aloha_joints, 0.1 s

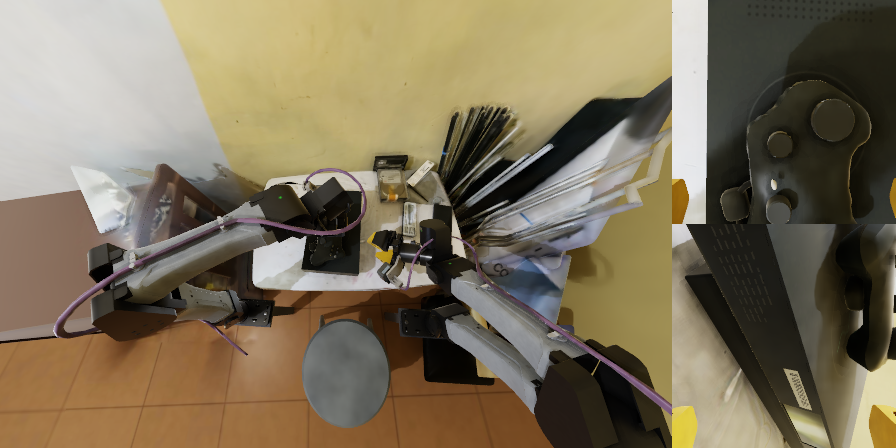R joints 17 65 20 -1 -46 -118, 209 -120 289, 25 84 -49, 28 42 86, 77. L joints -55 94 87 -64 -17 -53, 249 43 381, 40 -7 -91, 1 -100 8, 92. Camera 27 -24 874, 41 5 -91, 6 -100 -3
[-0.953, 1.647, 1.511, -1.121, -0.290, -0.927, 0.99, 0.299, 1.133, 0.352, -0.016, -0.812, -2.059, 0.82]

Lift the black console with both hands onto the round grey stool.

[-0.622, 1.413, 1.253, -0.882, 0.142, -0.662, 1.00, 0.299, 1.133, 0.351, -0.014, -0.811, -2.058, 0.82]
